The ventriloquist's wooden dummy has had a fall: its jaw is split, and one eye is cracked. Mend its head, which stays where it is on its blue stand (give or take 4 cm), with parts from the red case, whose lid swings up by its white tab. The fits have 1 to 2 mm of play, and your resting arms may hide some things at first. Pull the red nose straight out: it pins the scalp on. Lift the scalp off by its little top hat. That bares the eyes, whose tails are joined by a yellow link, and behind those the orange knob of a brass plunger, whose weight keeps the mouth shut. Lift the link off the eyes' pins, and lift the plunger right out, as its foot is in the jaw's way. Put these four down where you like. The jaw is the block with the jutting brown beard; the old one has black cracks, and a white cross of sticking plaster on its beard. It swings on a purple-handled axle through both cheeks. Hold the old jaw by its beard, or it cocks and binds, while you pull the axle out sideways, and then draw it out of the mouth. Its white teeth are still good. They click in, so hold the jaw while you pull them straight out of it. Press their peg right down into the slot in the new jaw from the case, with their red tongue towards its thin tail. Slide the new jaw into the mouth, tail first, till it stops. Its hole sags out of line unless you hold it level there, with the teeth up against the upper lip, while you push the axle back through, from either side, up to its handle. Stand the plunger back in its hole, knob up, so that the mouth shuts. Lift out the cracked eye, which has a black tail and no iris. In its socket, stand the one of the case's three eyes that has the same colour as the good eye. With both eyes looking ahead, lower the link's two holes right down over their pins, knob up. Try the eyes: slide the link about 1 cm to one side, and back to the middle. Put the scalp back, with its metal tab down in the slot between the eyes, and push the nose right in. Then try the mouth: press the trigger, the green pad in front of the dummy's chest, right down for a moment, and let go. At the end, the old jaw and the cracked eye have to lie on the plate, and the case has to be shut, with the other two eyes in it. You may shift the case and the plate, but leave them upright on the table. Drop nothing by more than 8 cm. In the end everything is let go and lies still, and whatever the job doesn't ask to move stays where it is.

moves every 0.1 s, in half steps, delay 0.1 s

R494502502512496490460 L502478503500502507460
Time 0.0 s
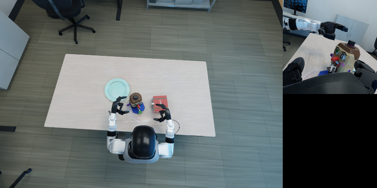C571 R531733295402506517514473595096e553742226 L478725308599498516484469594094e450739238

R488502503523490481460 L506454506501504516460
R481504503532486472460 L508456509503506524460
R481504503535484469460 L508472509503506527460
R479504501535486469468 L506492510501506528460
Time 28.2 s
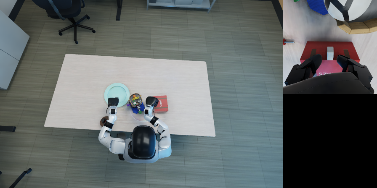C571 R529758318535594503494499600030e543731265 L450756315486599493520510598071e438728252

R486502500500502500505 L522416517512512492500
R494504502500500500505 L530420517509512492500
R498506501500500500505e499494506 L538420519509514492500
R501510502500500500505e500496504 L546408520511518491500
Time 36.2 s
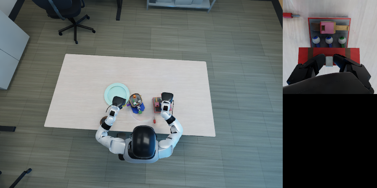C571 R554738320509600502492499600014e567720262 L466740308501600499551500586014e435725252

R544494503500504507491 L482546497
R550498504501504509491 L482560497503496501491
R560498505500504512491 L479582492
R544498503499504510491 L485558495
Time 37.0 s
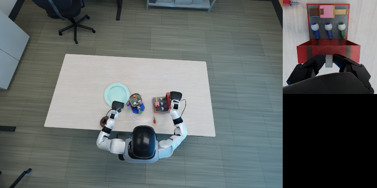C571 R568738321501600503493498600014e573718257 L461760306502600502547498588014e437729243

R532510498496502509490 L488554493
R529512498498502508490 L490548492
R528512499498500508490 L490546492498498501491
R525512498497500507490 L492540491
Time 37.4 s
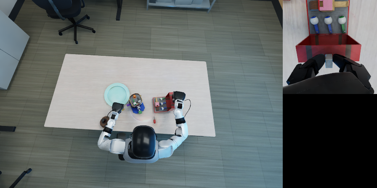C571 R573739322498600502494498600014e574717256 L460768306500600502546498589014e438731242

R519510497497500507490 L492534491
R514508496499500506490 L493530493
R511508495499500506490 L493526493
R512508497499500506490 L495524492496498500491
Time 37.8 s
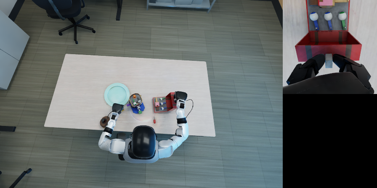C571 R575740322496600502493498600014e574717256 L459772305500600502546498589014e439732241

R512508497497500507490 L496520493
R512508497497500507490 L497520495
R507506496499500506490 L495514496
R504504495 L498510497
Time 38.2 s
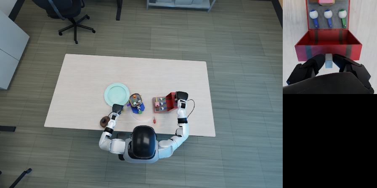C571 R577740322495600502494498600014e574716256 L459775305500600501545499589014e440732241

R502504496 L498506497
R501504494 L498504497
R501502494 L498504497
R501502494 L498502497
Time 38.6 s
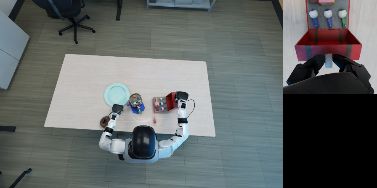C571 R577740322495600502494498600014e574716256 L459775305500600501545499589014e440732242

R500502496 L498502497
R501502497
hold
hold
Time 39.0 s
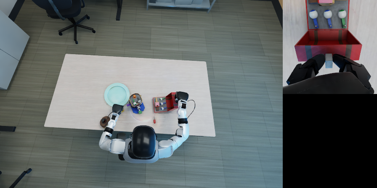C571 R577740322494600502494497600014e575717255 L459775305500600501545499589014e440732242

hold
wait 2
R502502499498502501524 L500500500500500500520
R502502499498502501524 L500500500500500500520
R500482500498502501517 L501478502500500500516
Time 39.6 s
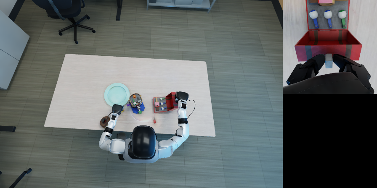C571 R577741321493600501494499600017e575716255 L458776305500600501545500589015e439732241

R498456504503500498512 L501456502500500500510
R489436502508492495509 L504430502502502499508
R484426501513484491507 L508418505503504498507
R470446498518472491506 L512420507502506496506
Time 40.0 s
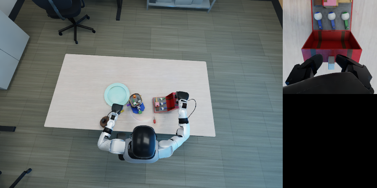C571 R576735320494600499490501600025e576715255 L458767305498600500547500588022e437730241

R460464497521464489506 L512426507501508497505
R454478494525460487505 L512430507501510497505
R454480494526460486505 L512428507503512498505
R455478496526460486505 L514430508502512496505
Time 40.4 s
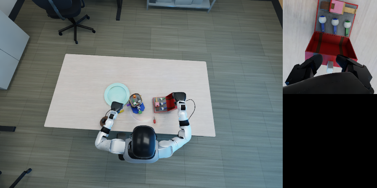C571 R569733318500600507469494595026e578715252 L460755305499600500552500585022e434726243

R455478496526460486505 L517432508501512497505
R455480496524460485505 L522434512501514497505
R455482493524460485505 L525436513502516499500
R455482493525460484505 L533444515502518499500
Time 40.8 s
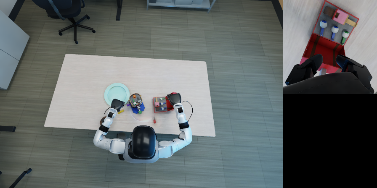C571 R561732316505598518446488583026e579715249 L464744307500600500559500581023e433723248

R457486492524458485505 L540450517502518499500
R455486493524458485505 L546464520499520498500
R457490492522458486505 L551474520497520499500
R456496490522460486505 L552488522496520498500
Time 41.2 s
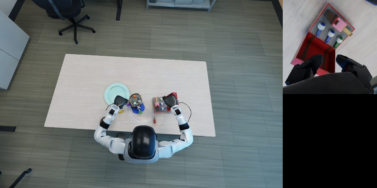C571 R555732315507596528429485569026e579714247 L470737310500600502568498574023e434722255

R459502491522460486505 L556494524497518499500
R461510491522460486505 L556498524497518499500
R465516494522458486505 L557500526497518499500
R470528493522458486505 L555502527498518501500
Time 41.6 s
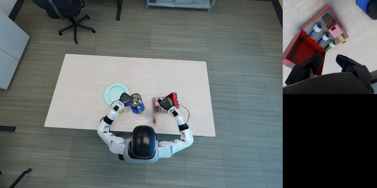C571 R547734312506591541412485545026e579715247 L482735314502600501577498563023e440721264

R475536494519460485505 L556502528498518501500
R476548496519460485505 L556500528500518500500
R482556497519460485505 L556500528500518500500
R486560500519462488505 L552500529501516502500
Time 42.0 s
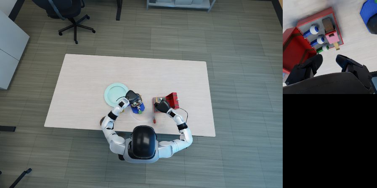C571 R543743311503586551403490521026e578716247 L492736318502600500584499554023e446720271

R488554500517466489505 L545500526501514502500
R491546501513472491505 L537498521500512500500
R495526503510484494505 L523496514502508499500
R497520502510486496505 L512498511
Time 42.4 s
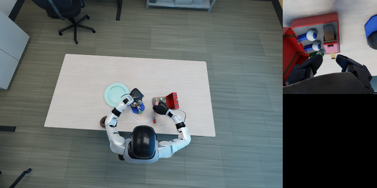C571 R542751311499583556400495506026e577719248 L498737321501600499588500548023e451719275

R495516503509486499505 L505498511502504499500
R493516504509486499505 L504498514
R494512506509490499505 L505496511502506499500
R494510506509490499505 L506496510503506498500
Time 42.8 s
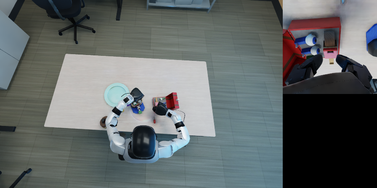C571 R541756310497581558400498498026e576720249 L498739323500600499589501546023e452718276

R494508506509490499505 L506494510503506498500
R493508504506490498505 L506494510
R495508503507492500505 L506494510
R496502505506494501505 L507492507
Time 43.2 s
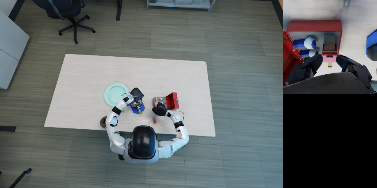C571 R541759310496580560400500493026e575721250 L498740323500600499590501544023e452717277

R496494505506496501505 L507488507
R496492505504498502505 L508486505
R493490504504498502505 L508486505
R493490504504498502505 L508486505
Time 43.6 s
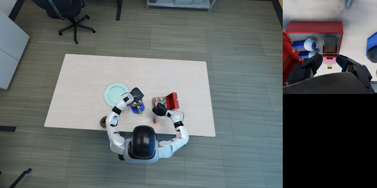C571 R541760310495580560400500492026e575721250 L498740324500600499590500544023e452717277

R493490504504498502505 L505490504
R495492503504498502505 L502494503
R497494502504498502505 L501496502
R498496504502498503505
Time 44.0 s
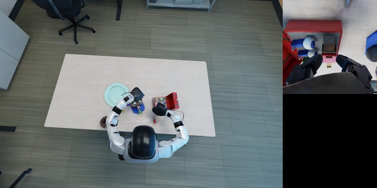C571 R540759310494579561400500491026e575721250 L499739324501600500590499543023e452717277

R499498503501500502505
R501500502500500500505
R502502499499500498505
R502502499499500498505
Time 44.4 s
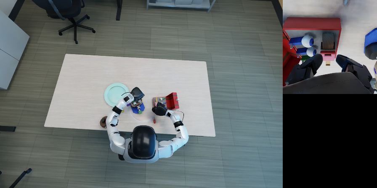C571 R540758311493578562400499491026e575721251 L499738324501600500590499543023e453717277

R502502499499500498505
R502502499500500500520 L500512500500500500490
R502502499500500500520 L499524503500500500490
R502512506500502500517 L498526501500500500492
R501520513500502500511 L496526498
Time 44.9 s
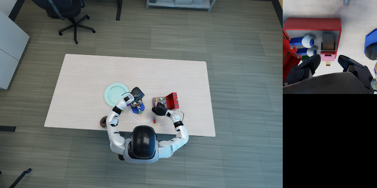C571 R540759311494579562400499491037e574721251 L499740325502600501590498544019e453717277

R500524519500500500508 L498520497
R501520516500500500507 L499518498
R500520512499500498506 L498518497
R501516509500500500506 L500516496
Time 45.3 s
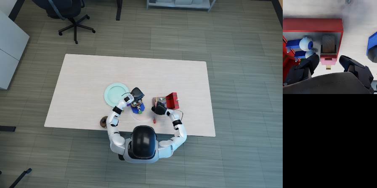C571 R540763313494579561400499491040e572723253 L499742325502600501590498544018e453718277

R500514512500500500506 L500514496
R500514512500500500505e494494516 L498514497
R499512510500500500505e495492518 L498514497
R498508504499500503505 L498512497
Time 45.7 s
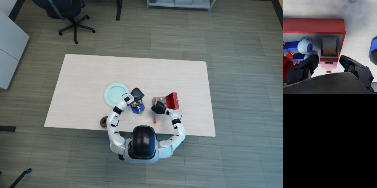C571 R540765315494579561400500491040e571723255 L499743325502600501590498544018e453718277

R501504502499502503505 L500510496
R501500502501500502505 L500510496
R499498503501500502505 L500510496
R499498503501500502505 L498508497
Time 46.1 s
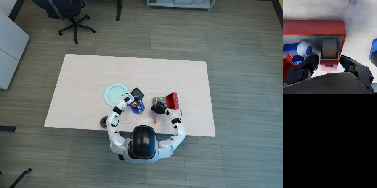C571 R540766315494579561400500491040e570722256 L499743325501600501590498544018e453719277

R498496504501500502505 L498506497
R497498502501500502505 L499504498
R498498501500500500505
R497500499500500500505
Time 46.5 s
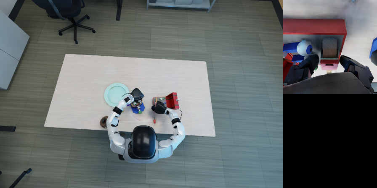C571 R540766316494579561400499491041e570722256 L499744324501600500590499543018e453719276

R499500498500500500505
R500500500500500500460 L500500500500500500485
R500500500500500500460 L500500500500500500485
R500500500500500500469 L500500500500500500491
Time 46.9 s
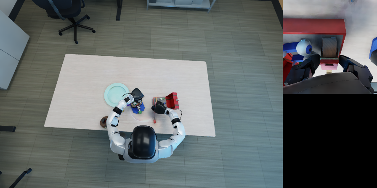C571 R540766316494579561400499491034e570722256 L499744324501600500590499543008e453719276

R500500500500500500471
R500500500500500500471
R500500500500500500471
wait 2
R496480498 L500486500
R492460495 L500474500
R481438488500494500490 L500462500
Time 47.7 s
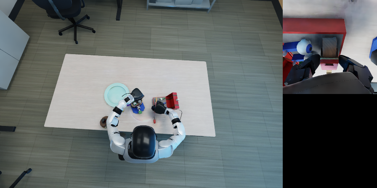C571 R540763315495579561400500491034e572721256 L498744324500600500590500543008e453718277

R470428483501490502490 L500454500
R474446486501492502490 L501466502
R463458479502490503490 L487454506504490495497
R456466471501488502490 L471438511505480492497
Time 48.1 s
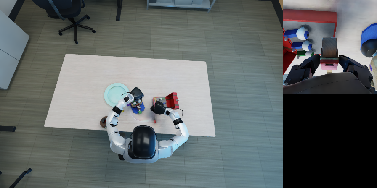C571 R536754313492579561401500487034e575718254 L497739324499600500589501545008e452717277

R462472470501488502490 L471436511506478491497
R456484461500486500490 L464460514505472490497
R449492454500484500490 L450480518506466491497
R459494465501486502490 L456488516506472494497
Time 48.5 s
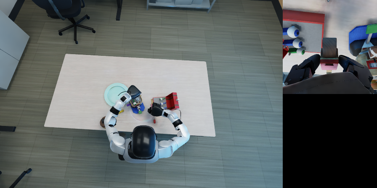C571 R528751306487579560402500478034e575718253 L491732327504600502581496559008e449716276

R455496462501486502490 L452488518507470493497
R449500457501486502490 L447490522509466492497
R456500461500488500490 L454492517508472495497
R455500460500486500490 L454490520510470494497
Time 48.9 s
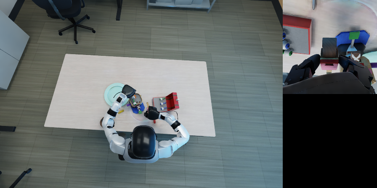C571 R520751299481579558405499470034e575719252 L483731329506600506569491572008e445718273

R449502457500484500490 L445492521510464494497
R458502463500486500490 L452492518508470495497
R453504463502484499490 L452496518508468495497
R445508459502482499490 L449504521508466495497
